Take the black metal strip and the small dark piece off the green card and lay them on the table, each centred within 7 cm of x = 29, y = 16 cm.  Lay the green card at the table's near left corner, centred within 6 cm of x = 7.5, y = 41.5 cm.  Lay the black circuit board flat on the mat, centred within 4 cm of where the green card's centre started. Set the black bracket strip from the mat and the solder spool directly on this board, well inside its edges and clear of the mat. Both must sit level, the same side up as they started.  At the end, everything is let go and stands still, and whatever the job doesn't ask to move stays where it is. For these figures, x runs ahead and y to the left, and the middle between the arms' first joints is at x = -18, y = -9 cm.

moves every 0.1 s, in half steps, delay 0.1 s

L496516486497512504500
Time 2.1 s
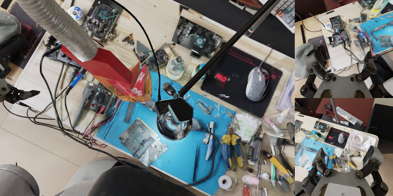C581 R606711270510558581599501487121e579723162 L410735309561556556567502426121e373698195

L492530475494524507500
L482552462491536513490e434412538
L479566450488548517490e404346568
L474584431483556524486e417346590
L474586426483556524491
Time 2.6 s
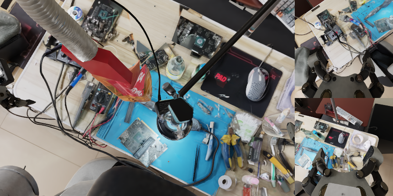C581 R606711270510558581599501487121e579723162 L407745301569564534542504409111e362683203

L495576414485550525484
L516568408490544525488e489458534
L559538401493528519482e498466492
L586516397496512515487
L610506410498500510483
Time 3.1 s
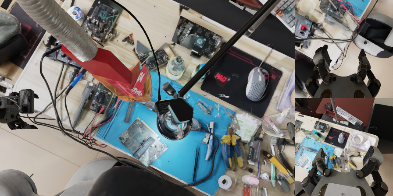C581 R606711270510558581599501487121e579723162 L412760279560580505507501400086e357668214

L618506422498496510489
L629512441497496508487e504538503
L634522456494494507491e498564543
L641528484498496505489
L640532491498498505493
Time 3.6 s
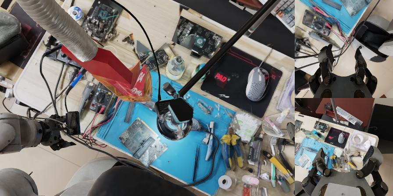C581 R606711270510558581599501487121e579723162 L442766266550586508514501401064e359676214

L636534493498496505490
L636536493499492507493
L646536491499478507491e616694493
L659526480498466501494e643680465
L646522466497456499493
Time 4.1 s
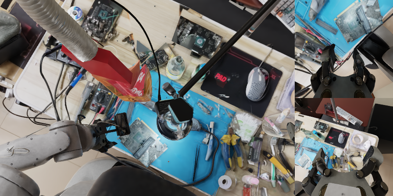C581 R606711270510558581599501487121e579723162 L474776265540591514529502404050e374709230

L628522457498450501500
L600518459498460501500
L576512464497472499500
L538508482498486501500
L514502491e519504484
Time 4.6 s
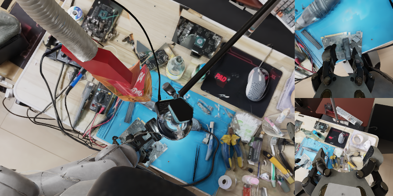C581 R606711270510558581599501487121e579723162 L498781257532591526561502420045e402729219

Le505500491
hold
hold
hold
L503522501497490504495
L504542505496482506495
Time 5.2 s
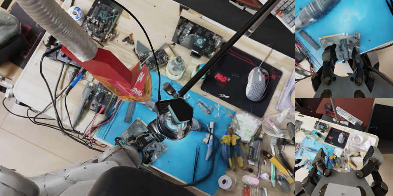C581 R606711270510558581599501487121e579723162 L499781257531592526562502422044e404730217

L504538503497490504500
L504526503
L501516502
L500510500e507500486
L501504502500500500470e507500486
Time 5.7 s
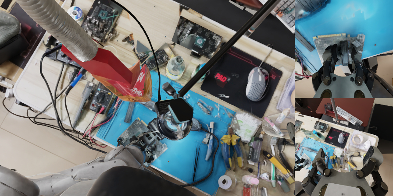C581 R606711270510558581599501487121e579723162 L500788257527593527567502425041e408731216

L500502500500498500470
L500500500500500500482
L500502500500500500490
L500502500500500500490
L500502500500500500490
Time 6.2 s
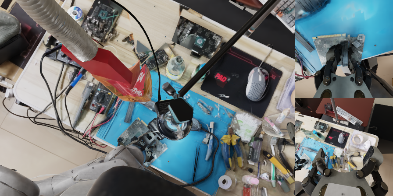C581 R606711270510558581599501487121e579723162 L500789258527592527567502426021e408731214

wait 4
L493480512501500497490
L486460527503498496490
L473452573507494492490
L461458605512492488490
L450460628516488488490e467490520
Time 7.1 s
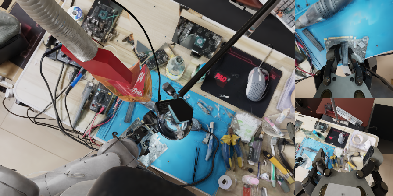C581 R606711270510558581599501487121e579723162 L496783266530591529568501427021e405730216

L451460625514490487490e474492519
L454462623512490488490
L454464628511492490490
L462468631507494492490
L464472634506492495490
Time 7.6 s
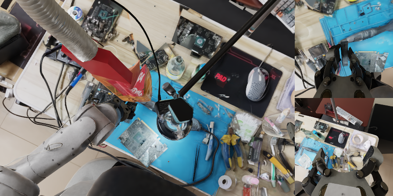C581 R606711270510558581599501487121e579723162 L485775297537584539573499432021e400729225

L475480638500490500490
L484490638495490504490
L494524622489486514490
L497558601482484522490
L503568558484490517490
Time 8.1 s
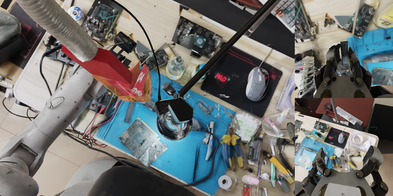C581 R606711270510558581599501487121e579723162 L479778328528589537580500440021e409729244

L501560530491494509490
L502542508495498504490
L504522503
L506504504
L504498503
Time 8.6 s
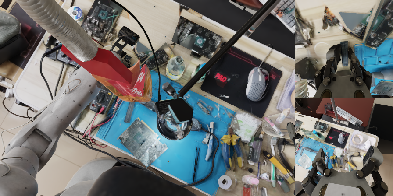C581 R606711270510558581599501487121e579723162 L478790334520593532582501443021e417729252

hold
hold
hold
L502498499500500500514
L502498499500500500511
L502498499500500500508
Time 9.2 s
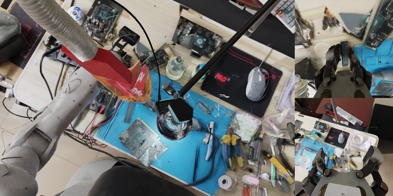C581 R606711270510558581599501487121e579723162 L478790334520593532582501443027e417729252

L501498502
hold
hold
L499476489502504499500
L500452480502508499500
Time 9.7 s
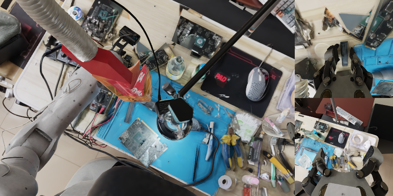C581 R606711270510558581599501487121e579723162 L479789334521593532582501443031e416728252

L499442443506528495500
L502442406509544491500
L505464380506546493505
L515478378504546494505
L529500374503544496505e440482467
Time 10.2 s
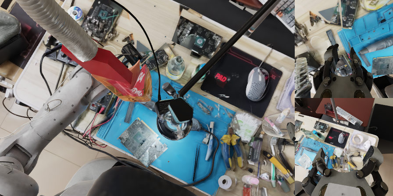C581 R606711270510558581599501487121e579723162 L481776314535589528561501420034e403728243

L534514375502542499500e453484476
L540522375498542501500
L545524379498540501500
L552520380499538503500
L557514382498538505500
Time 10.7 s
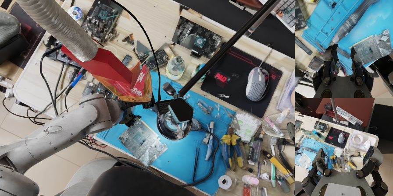C581 R606711270510558581599501487121e579723162 L491779283543589514527502404037e396726237

L564506383497538504505
L567500389500538504505
L555498410500530504500
L543498433499522503500
L520502468501512502500
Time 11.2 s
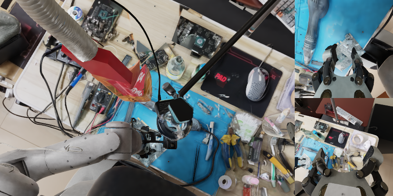C581 R606711270510558581599501487121e579723162 L506780257541591500497502400042e404730236

L508500489
hold
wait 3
L508522498500500504495
L516542497500500509495
L512538497
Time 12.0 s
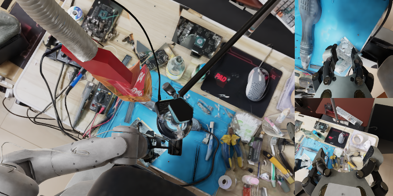C581 R606711270510558581599501487121e579723162 L509785254538593499494502400038e408731236

L504526500
L500518500
L499512498
L499504498500500500470
L500502500500500500470e495498509
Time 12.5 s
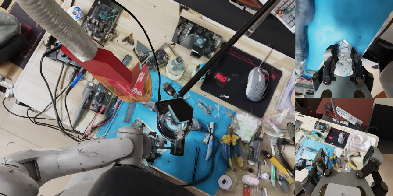C581 R606711270510558581599501487121e579723162 L510788254537593499494502400032e410731236

L500502500499500498482e495498509
L498502501500500500488
L497502499500498500488
L497500499500498500488
hold
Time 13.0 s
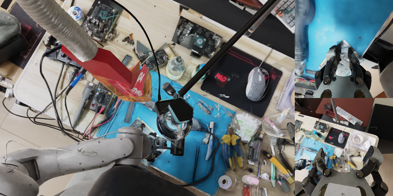C581 R606711270510558581599501487121e579723162 L510789254538593500494502400020e409731237

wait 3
L492482511
L482464522499500498490
L458462562502498490490
L435472593503496488490
L423478609503492488490
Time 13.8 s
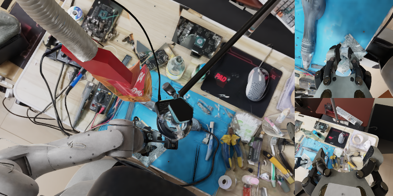C581 R606711270510558581599501487121e579723162 L504783261542591499495501400020e402728240

L430474609503492488490
L437472614503492488490
L445468617503492488490
L454462622501490488490
L466454625501490488490
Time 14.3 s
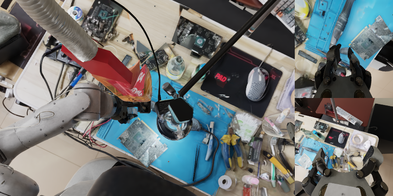C581 R606711270510558581599501487121e579723162 L488776288552585502501502400020e388719247

L472454628502490490490
L474456627503488492490
L474474627501490493490
L472492628497492495490
L480522627496494502490
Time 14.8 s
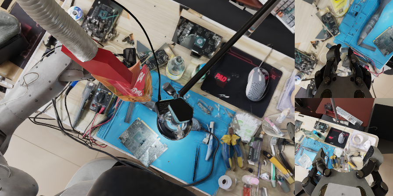C581 R606711270510558581599501487121e579723162 L480768319558581505508501400020e390714259

L491540621497496508490
L502560607498498523490
L507568603500500533490e609466590
L511560570501504526490e589464571
L502550546502504519490
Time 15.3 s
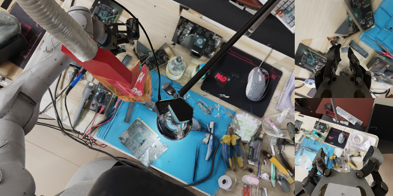C581 R606711270510558581599501487121e579723162 L477783346543590505510501401019e410711276

L502536519500502509490
L506522504
L504512498
L499510494e496492506
L498510492e495494504
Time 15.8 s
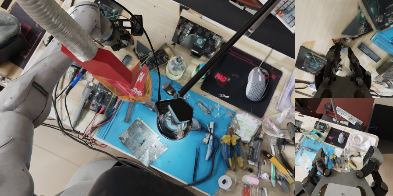C581 R606711270510558581599501487121e579723162 L478788351539592506509502400019e418708281

L494510492
L495510494
L495510494
L495510494
L495510494
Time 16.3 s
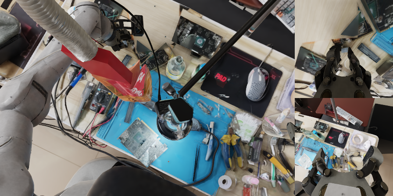C581 R606711270510558581599501487121e579723162 L478788351539592505509502400019e417707281

L495510494
L495510494
L495510494
L495510494
L495510494
L496508495
L492504488499496503490
L489498481499490503490
L484500472498484501490
L489498472499480498490
L496502482501490497490e469500490
L502506495e486492504
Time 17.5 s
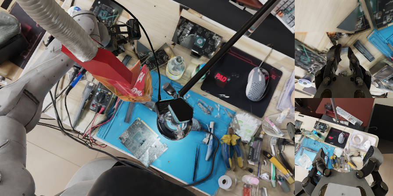C581 R606711270510558581599501487121e579723162 L475789346536593509521501402019e410710277

hold
hold
hold
hold
L500500500500500500514
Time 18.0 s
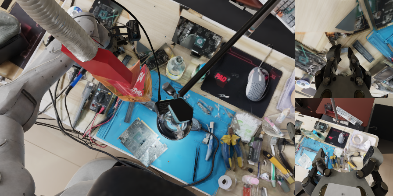C581 R606711270510558581599501487121e579723162 L475790346537592509520502402019e409709277

L500500500500500500509
L502498499500500500505
hold
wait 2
L502474495501498497500
L502450490499498494500
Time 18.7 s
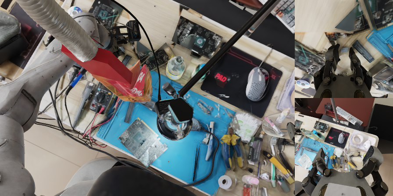C581 R606711270510558581599501487121e579723162 L475789345537593509521502402027e407709276

L504426463501496479500
L505414436505492469500
L508430405505490478504
L519446391503490488500
L533476378501492493505
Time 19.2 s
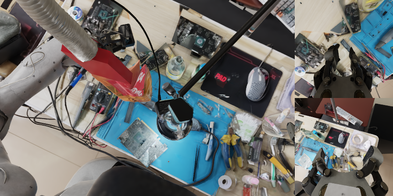C581 R606711270510558581599501487121e579723162 L477771331551585516529500404029e390708267

L531500379501490497500
L529520374498490501500
L527528374498488501500e492534437
L530534373497486504500e507542435
L533532374494484505500
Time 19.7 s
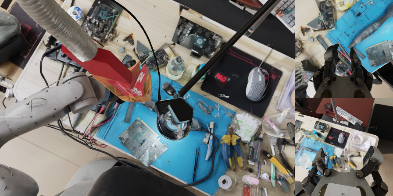C581 R606711270510558581599501487121e579723162 L484773302549584524542501409033e383712253

L544528377494484505505
L552526380494482507505
L569518383493482508505
L580510389492482506500
L591504402494482505500e606556452
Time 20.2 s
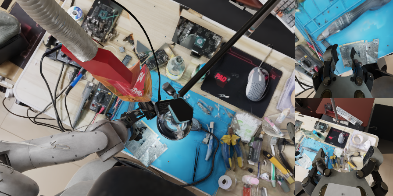C581 R606711270510558581599501487121e579723162 L495780273536589528558502419038e395724241

L593504407494484505500e614548446
L578500427495486503500
L558500446496490502500
L530500475
L514500491e514502487
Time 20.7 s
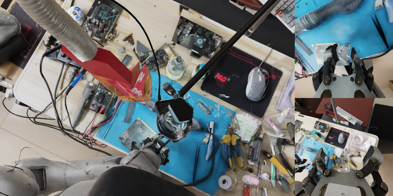C581 R606711270510558581599501487121e579723162 L513781255529591529568501427039e416733231

L502500504e505502491
hold
hold
L504498503
L503498501
hold
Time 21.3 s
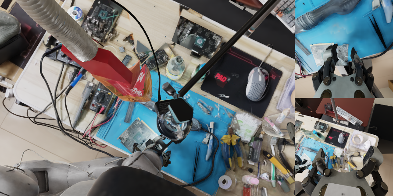C581 R606711270510558581599501487121e579723162 L513781255529591529568501427039e417734230

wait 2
L509518509497500504492
L517536516494500507492
L511534515497498504495
L505524506
L499518498
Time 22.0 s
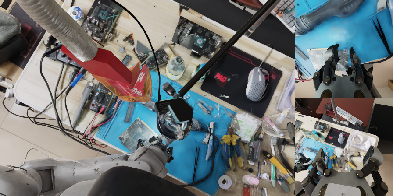C581 R606711270510558581599501487121e579723162 L516786257527592528568502427032e421734230

L498512496
L499506498498500501469e502500486
L499502498498500501469e503500488
L499502498498500501483
L498502496500500500489
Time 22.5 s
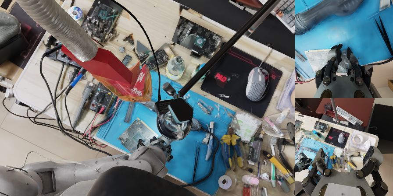C581 R606711270510558581599501487121e579723162 L516788257527592527568502427013e421734229

L498502496500500500489
L498502496500500500489
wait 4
L487482491500508500490
L475462481503514501490
L469448477507528497490
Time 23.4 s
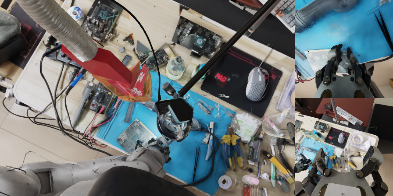C581 R606711270510558581599501487121e579723162 L514786255527593526566502425013e417733229

L464448475510542493490
L451458481506548490490
L447466485505550487490e396460523
L440470495504550485490e389446528
L437470494499550485490
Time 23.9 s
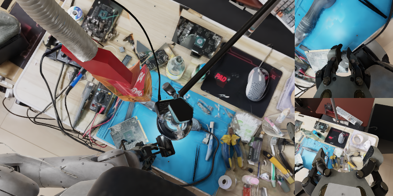C581 R606711270510558581599501487121e579723162 L502776249544589516530502405013e397726236

L437458508499550483490
L440446513496552482490
L439428525496552478490
L436416533495550476490
L429406538496544478490
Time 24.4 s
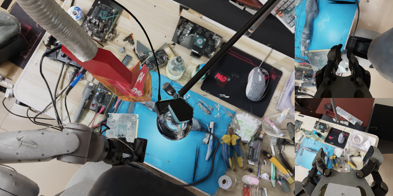C581 R606711270510558581599501487121e579723162 L486763247560578483480494402013e372700250

L429402538495540480490
L425402538498534486490e477312540
L420404542500526491490
L407410542504520498490
L403416542506514504490e568262485
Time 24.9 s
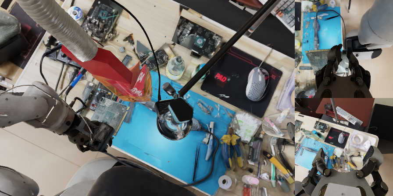C581 R606711270510558581599501487121e579723162 L467737254563566459449494414013e365654259

L387434536508508507490e572302455
L375452530510506511490
L370478533510496511490
L370496533509490509490
L371518530506488508490
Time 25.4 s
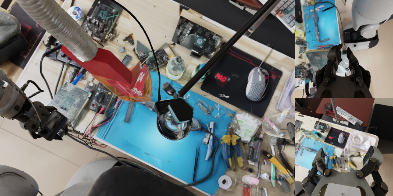C581 R606711270510558581599501487121e579723162 L437725262557572460445497416013e376617249

L371530532507488510490
L377544534507488510490
L381554534507488510490
L393570535505490511490e480542538
L401580538505490511490e476554542
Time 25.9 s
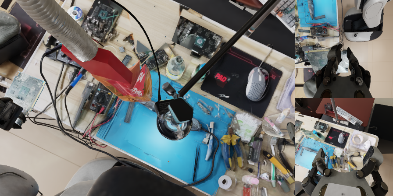C581 R606711270510558581599501487121e579723162 L405735272554579471454499411013e375619248

L428596543506494513490
L449610551507498514490
L493616559509504514490
L520618561510508513490
L550612558513510509490
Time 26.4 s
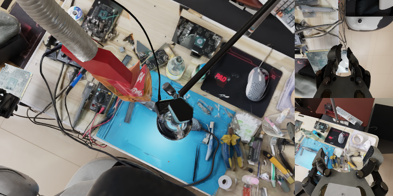C581 R606711270510558581599501487121e579723162 L391762284542588478456498410013e367639257

L561610558514510511490
L555588542510508506490
L543568530507506501490
L519544517
L513524509
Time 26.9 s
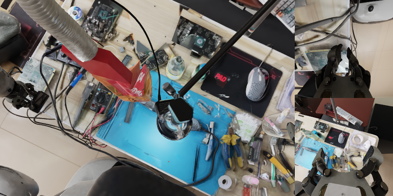C581 R606711270510558581599501487121e579723162 L400786293533593482450501414013e363664259

L506508508
L508502507
L507498506
L507498506
L507498506
L507498506
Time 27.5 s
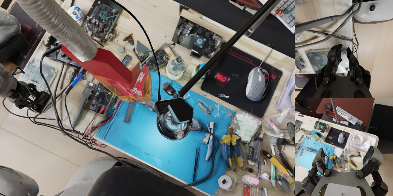C581 R606711270510558581599501487121e579723162 L400788294533593482450501414013e363667259

L505498502
hold
hold
hold
hold
L501500502500500500514
